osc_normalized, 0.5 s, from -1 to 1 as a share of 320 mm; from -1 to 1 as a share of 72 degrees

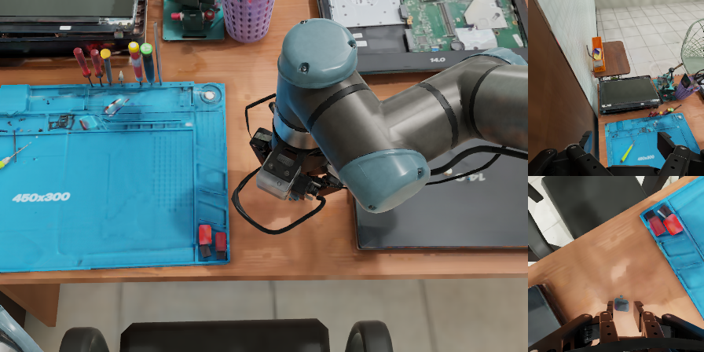R 356 -63 26, 0 0 -100, 52 86 0, 31. L 378 413 459, 55 -4 -83, -12 -99 -3, 88. Camera -11 22 835, 42 -5 -90, -3 -100 4

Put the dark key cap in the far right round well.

[-0.001, 0.000, -0.012, 0.000, 0.000, 0.000, 0.29, 0.000, 0.000, 0.000, 0.000, 0.000, 0.000, -1.00]
